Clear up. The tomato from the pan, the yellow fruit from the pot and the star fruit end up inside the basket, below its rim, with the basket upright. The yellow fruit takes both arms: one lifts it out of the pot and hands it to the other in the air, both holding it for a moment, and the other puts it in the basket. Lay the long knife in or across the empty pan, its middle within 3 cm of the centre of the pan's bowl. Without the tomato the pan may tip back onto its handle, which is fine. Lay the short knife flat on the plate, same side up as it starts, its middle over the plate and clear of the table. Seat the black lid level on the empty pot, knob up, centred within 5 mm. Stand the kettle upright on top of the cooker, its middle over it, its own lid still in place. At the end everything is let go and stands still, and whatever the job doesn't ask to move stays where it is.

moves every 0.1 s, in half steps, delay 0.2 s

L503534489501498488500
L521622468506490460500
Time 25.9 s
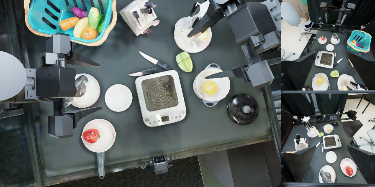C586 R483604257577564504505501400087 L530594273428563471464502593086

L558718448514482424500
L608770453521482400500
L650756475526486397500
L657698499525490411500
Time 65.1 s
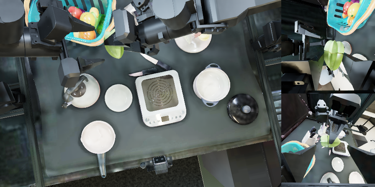C586 R481612284583554515531479407086 L483618287410542486542591506040

R519512501507494505500 L482488496
R520514503506496503500 L479484495
R517512507 L482486496
R516512505 L484486495
R516514505 L482486496
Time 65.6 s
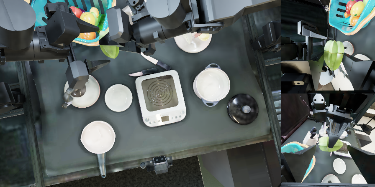C586 R484614285581555519533483407086 L479616286410542486542591506040

R511512503 L486492496
R507508501 L493494499
hold
hold
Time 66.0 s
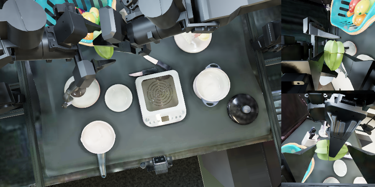C586 R487616285581555519533483407086 L477614286410542486542591506040

R498500501500500500495
R498500501500500500495
R500502500499500498492
R500502500499500498492
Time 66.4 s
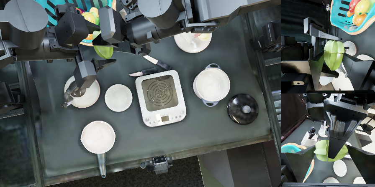C586 R487617285581555519533483407081 L477614286411542485542591506040

R500500500500500500492
R500500500500500500492
R500500500500500500495
R500500500500500500492
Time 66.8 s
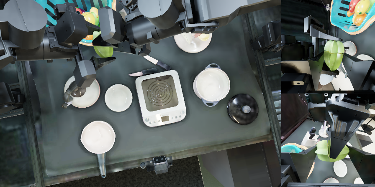C586 R487617286581555519533483407073 L477614285411542485542591506040

R500500500500500500495
R500500500500500500495
R500500500500500500506
hold
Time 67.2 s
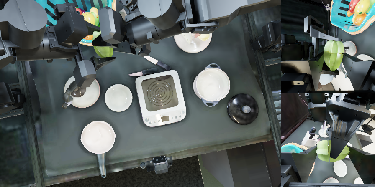C586 R487617286581555519533483407071 L477614285411542485542591506040

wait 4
L500500500500500500521
L500498500500500500521
L500500500500500500513
hold
hold
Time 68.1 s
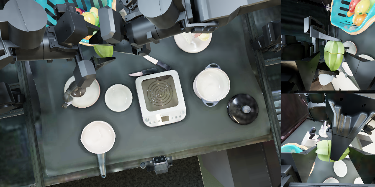C586 R487617286581555519533483407071 L476614286410542486542591506063

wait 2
R494494497 L509498500
R486490496 L516494500
R485490497 L516492500
R486490496 L515494503
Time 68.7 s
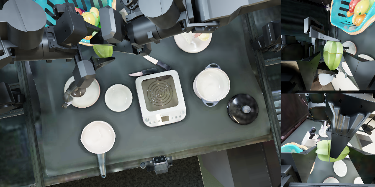C586 R486616285581555519533483407071 L477614286410542486542591506061

R487492498 L515494503
R487490498 L515494503
R488492499 L512492501
R489488497492494515500 L512486501
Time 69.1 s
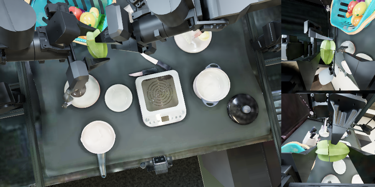C586 R483614285581555519533483407071 L481612286410542486542591506061

R489480497486490528500 L513478500
R486474496484488534500 L514472501500500500495
R487478500484486534500 L514470501500500500495
R491488500491492521500 L509482500500500500492
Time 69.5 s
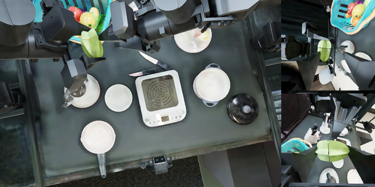C586 R481611284573566519539482410071 L483610287411542486542591506059

R496496500498496508500 L503494501500500500492
L500498500500500500495
hold
hold
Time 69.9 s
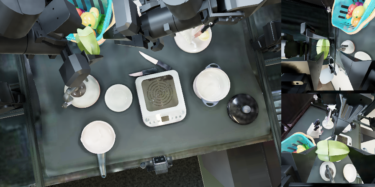C586 R479609284564575518545483413071 L484607287411543486542590506044

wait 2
L506492499
L512482496
L509484495
L504492498
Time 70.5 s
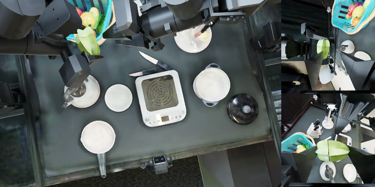C586 R479609284564575518545483413071 L485606287411543486542590506047

hold
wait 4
L504506491502496499500
L517526464505490493500
L537548425511478483500
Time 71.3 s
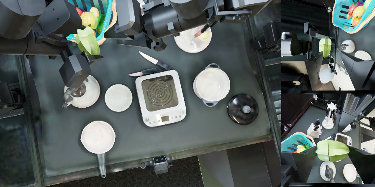C586 R479609284563575518545483413071 L486604286411543486542590506047

L563570393516468475500
L589586374522458470500
L617600364529448466500
L645608364536440465500
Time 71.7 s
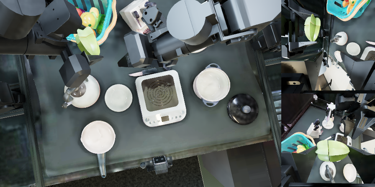C586 R479609284563575518545483413071 L497617266423558473553581524047

L672610377540436465500
L692606401543430465500
L704600428545428466500
L705590459547428470500
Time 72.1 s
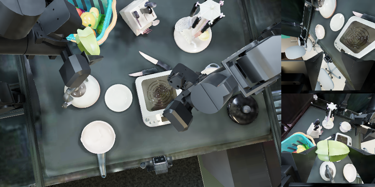C586 R479609284563575518545483413071 L526635244450579464551560562047

L700576487545428473500
L682564513543430479500
L659552532541436483500
L632538542537444484500
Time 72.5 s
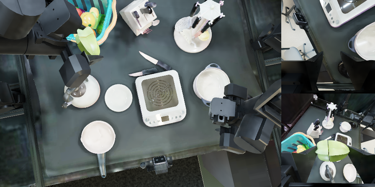C586 R479609284563575518545483413071 L566652236484596476520527594047

L602528545530456488500
L570518537523468492500
L540510524513480495500
L515504510505492497500
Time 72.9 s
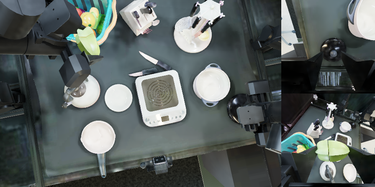C586 R479609284563575518545483413071 L591659244499600497486503599047

L504500503
hold
hold
hold
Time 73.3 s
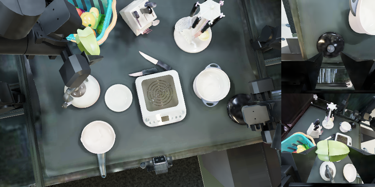C586 R479609284563575518545483413071 L594660246501600501480499598047

hold
R494524522496490509500
R466580575483462532500
R418640631469428560500
R365674650459408579500
R329662629455404581500
R336624587460418569500
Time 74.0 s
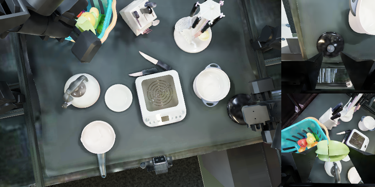C586 R468630303532592522575490435071 L594660246501600501480500598047

R385572544474446544500
R451528515489478517500
R492504502
hold
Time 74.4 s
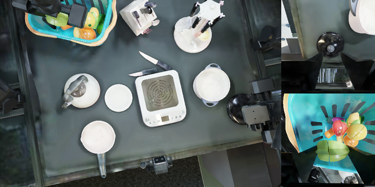C586 R439652320484599505596517478071 L594660246501600501480500598047

hold
hold
hold
hold
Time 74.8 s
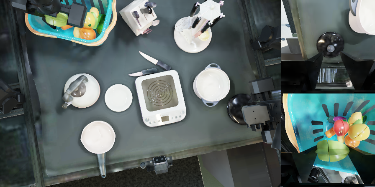C586 R439653319484599504596517478071 L594660246501600501480500598047

R501500502500500500490 L500514500
L502524499
L502526499
R500500500500500500460 L502522499
R497500499500500500460 L500520500
R500500500500500500460 L500520500
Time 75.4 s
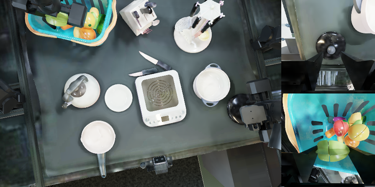C586 R439653320484599504596517478068 L594664246501600501480500598047

R500500500500500500460 L500522500
R500498500500500500460 L500522500
R500508500 L500516500
R500520500 L500512500
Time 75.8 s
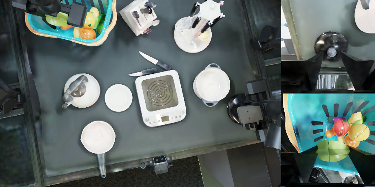C586 R439653320484599504596517479068 L594667246501600501480500598047

R500526500 L500506500
R500524500
R502524499 L500500500500500500460
R502524499 L500500500500500500460
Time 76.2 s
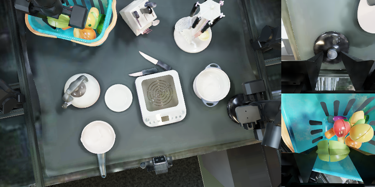C586 R439657320484599504596517479068 L594669246501600501480500598047

R500526500 L500500500500500500467
R500526500 L500500500500500500479
R500524500 L500500500500500500479
R500520500 L500500500500500500479
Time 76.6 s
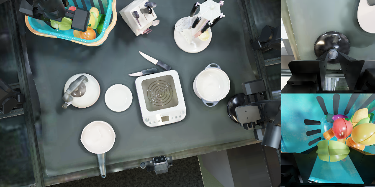C586 R439661319484599504596517478068 L594669246501600500480500598022

R500516500 L500494500
R500512500 L500488500
R499508498 L500484500
L499484498
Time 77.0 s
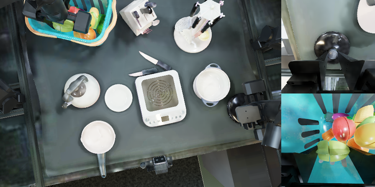C586 R439664320484599504596517478068 L594669246501600501480499598022

R500500500500500500518 L494480501
R500500500500500500518 L488478507
R500500500500500500517 L484476509
L487476509
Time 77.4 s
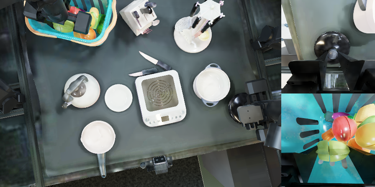C586 R439665319484599504596517478077 L594666246501600501480499598022

R500490500 L487474509
R500478500 L487476509
R500472500 L486476508
R500472500 L486476508
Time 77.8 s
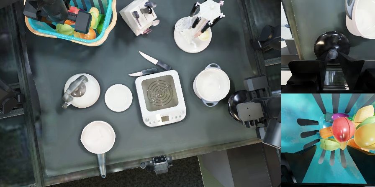C586 R440664320484599504596517478084 L591661248501600501480499598022

R500472500 L485476510
R500472500 L485476510
R505474497 L486474508
R511478494 L486474508
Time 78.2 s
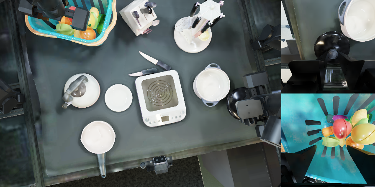C586 R439658320483599504596517478084 L588656250501600501480500598022

R512480493502500499460 L486476508
R512480493502500499460 L487476509
R507488496500500500460 L491486505
R504496498500500500474 L496494502
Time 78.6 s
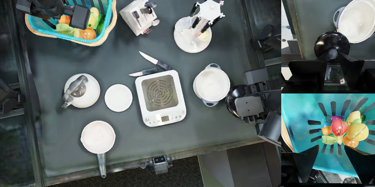C586 R441654319484599504596517478059 L585651252501600501480500598022

R499500498500500500495
hold
hold
hold
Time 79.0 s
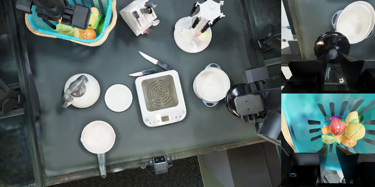C586 R442653318484599504596517478021 L584650252501600501480500598022

hold
R522484495505506493500
R575438475517518473500
R629382439528534451500
R645344403531542435500
R619342388525542437500
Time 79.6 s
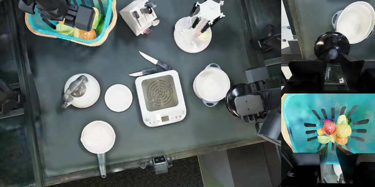C586 R452645315496599513595508471021 L584650252501600500480500598022

R571388413512530455500
R526452461503514480500
R505492493
hold
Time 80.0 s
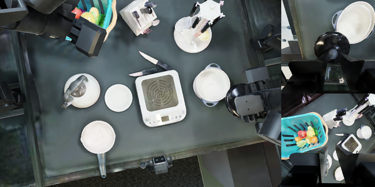C586 R473618296536591522583479448021 L584650252501600500480500598022

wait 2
R513510500501506502500
R549538494500522504500
R593578483497544506500
R623618472494562510500
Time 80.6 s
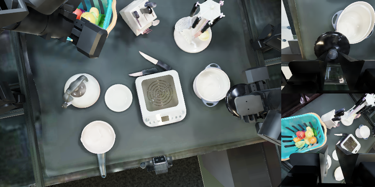C586 R476619296537591521581480446021 L584650252501600500480500598022

R630644459493570508500
R621656446494572506500
R598650442492566502500
R572626447494554501500
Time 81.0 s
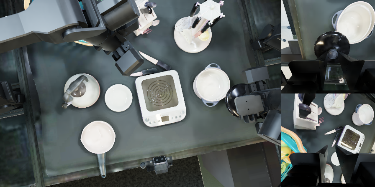C586 R498644288536593501553480418021 L584650252501600500480500598022

R540582465496534500500
R515532485497514499500
R504504498
hold
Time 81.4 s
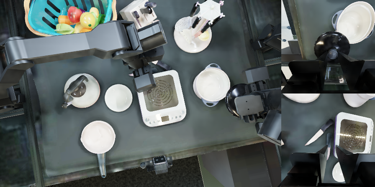C586 R509666277533593485525477406021 L584650252501600500480500598022

hold
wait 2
L489500506500508500490
L464500517500528500490
L432500534500552500490
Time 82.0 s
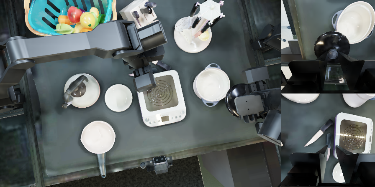C586 R510666278533593485524476406021 L584650252501600500481500598022

L413498549500570500490
L412498559500572500490
L425498559500564500490
L453500544500542500490
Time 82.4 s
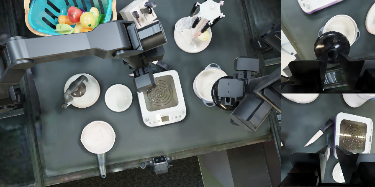C586 R510666278533593485524476406021 L570650260501600500517500599022

L481500519500518500490
L497500504
L499500498
hold
